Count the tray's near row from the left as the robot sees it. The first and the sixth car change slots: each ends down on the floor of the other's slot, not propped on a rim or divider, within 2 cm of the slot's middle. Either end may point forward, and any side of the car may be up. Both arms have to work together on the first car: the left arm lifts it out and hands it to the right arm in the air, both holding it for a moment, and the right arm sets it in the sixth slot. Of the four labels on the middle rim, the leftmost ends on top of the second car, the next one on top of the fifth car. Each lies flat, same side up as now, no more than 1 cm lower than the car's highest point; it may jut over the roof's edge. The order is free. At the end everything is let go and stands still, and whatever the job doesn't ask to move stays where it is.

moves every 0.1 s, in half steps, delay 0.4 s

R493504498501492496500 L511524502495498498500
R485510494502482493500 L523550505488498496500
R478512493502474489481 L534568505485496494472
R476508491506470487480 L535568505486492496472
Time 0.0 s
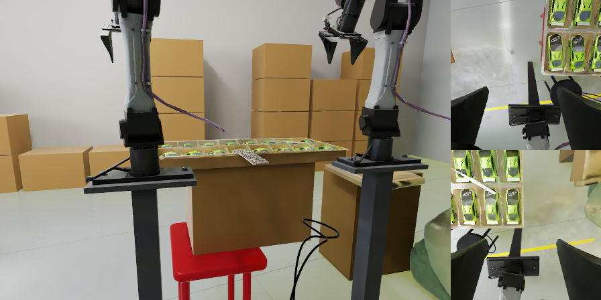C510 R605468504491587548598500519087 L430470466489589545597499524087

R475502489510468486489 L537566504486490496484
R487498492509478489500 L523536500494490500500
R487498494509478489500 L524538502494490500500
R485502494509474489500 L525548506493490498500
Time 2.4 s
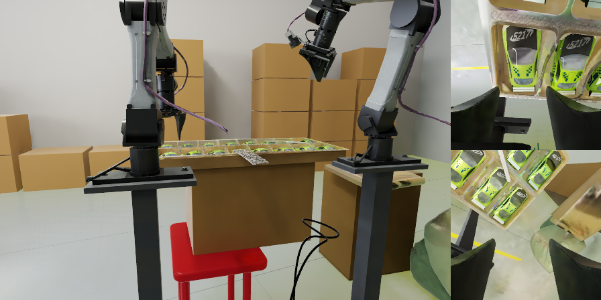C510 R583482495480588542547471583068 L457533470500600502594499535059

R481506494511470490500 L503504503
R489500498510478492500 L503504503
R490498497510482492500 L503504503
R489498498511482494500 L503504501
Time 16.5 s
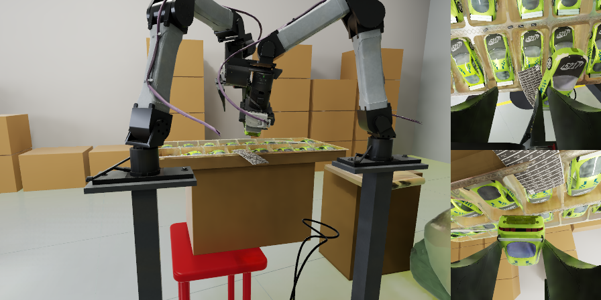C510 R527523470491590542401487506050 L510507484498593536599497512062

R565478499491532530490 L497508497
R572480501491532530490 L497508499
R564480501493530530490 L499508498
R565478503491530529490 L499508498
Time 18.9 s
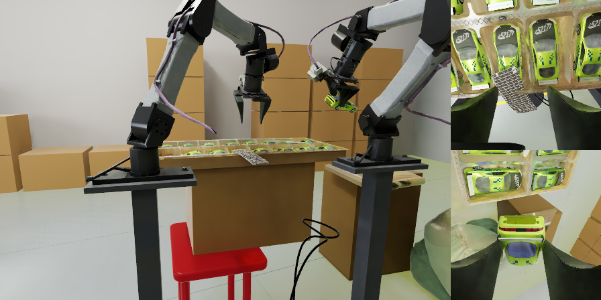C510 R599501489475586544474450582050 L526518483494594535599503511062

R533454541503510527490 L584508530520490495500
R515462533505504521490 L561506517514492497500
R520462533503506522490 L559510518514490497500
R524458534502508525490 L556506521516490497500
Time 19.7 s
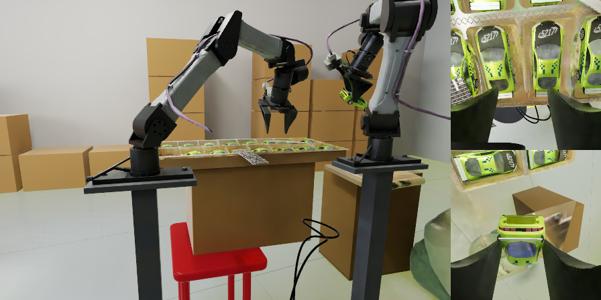C510 R614497496467586539498458591050 L547527486493590542599501514062

R486474513511496509490 L510510516509494497500
R485476512511496507490 L506518513508494497500
R487476511509496508490 L503516508506496500500
R487476511509496508490 L502516506504496501500
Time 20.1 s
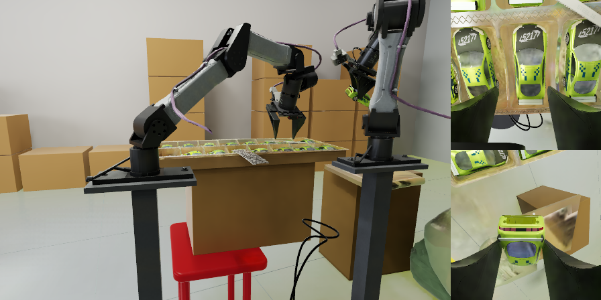C510 R619495500464585539506460592050 L554531487492589545599501516062

R489480510508498506490 L503514508506496500500
R491490505506498504490 L503516509506496500500
R494494502 L501520508504496501500
R499496503 L503516508506496500500
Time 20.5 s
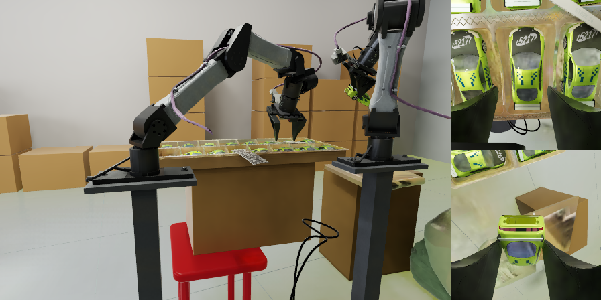C510 R619494500463584540506459591050 L554533488492589546599500517062

L502512506506496500500
L500508506504496501500
L503500508506496498500
L505498509506496498500
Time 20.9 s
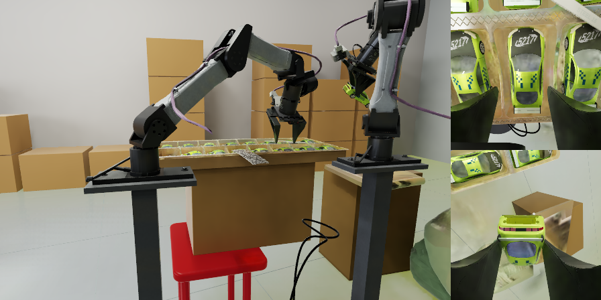C510 R617493501460582542506457590050 L554536488492588546599500517062

L504498507506496498500
L505496509506496498500
L504498507506498498500
L504498505
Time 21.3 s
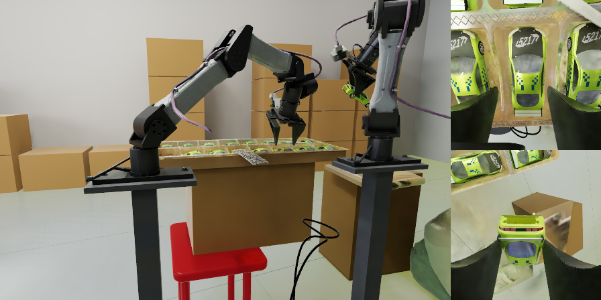C510 R617493501460582542506457590050 L554537488492589546599500517062

hold
hold
hold
hold
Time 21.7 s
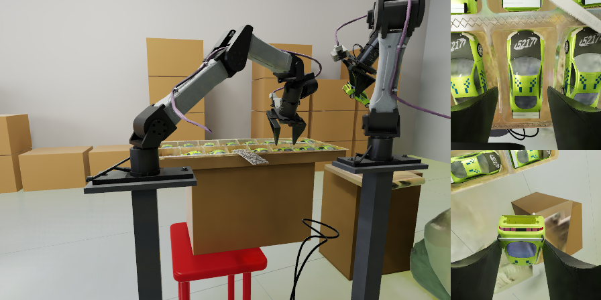C510 R617492501460581542506456590050 L555537489492588547598499518062

hold
hold
hold
L502504499
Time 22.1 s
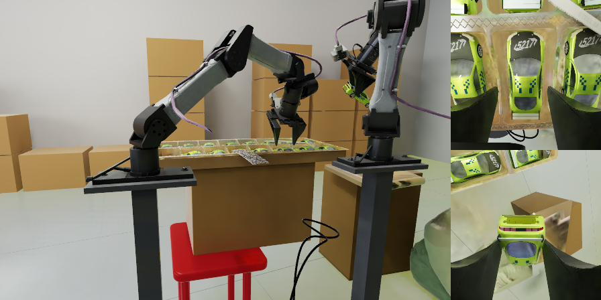C510 R617492501460581542506456590050 L555537489492587548598499518062

L504512499501502502500
L504510499
L504512499
L503518501
L501522504
L498528501
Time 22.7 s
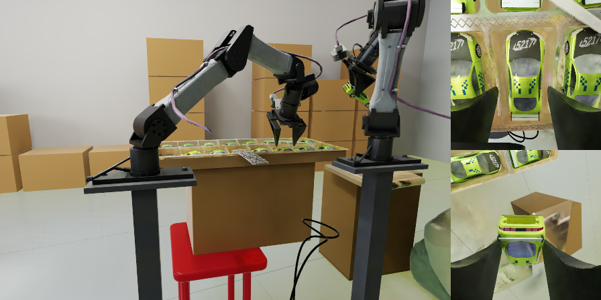C510 R617492501460581542506456590050 L555538489492587548598499518062

L496532499
L496532499
L496526499
L496520499
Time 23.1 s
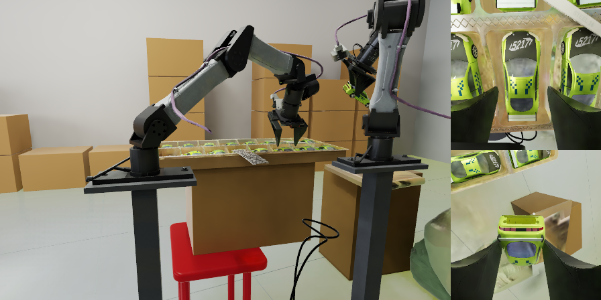C510 R617492501460581542506456590050 L556538489493587549598498518062

L496514499
L496514499
L497512499
L497508499
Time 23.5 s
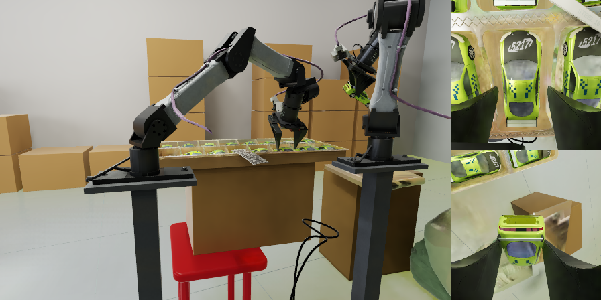C510 R618492501460581542506456590050 L556540489492587549598499518062

hold
hold
hold
L500498500500500500464
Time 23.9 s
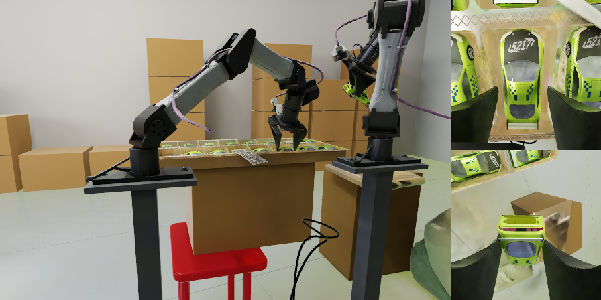C510 R618492501460582542506456590050 L556542489492587548598500518062

L500498500500500500464
L500498500500500500478
L500498500500500500478
L500498500500500500478
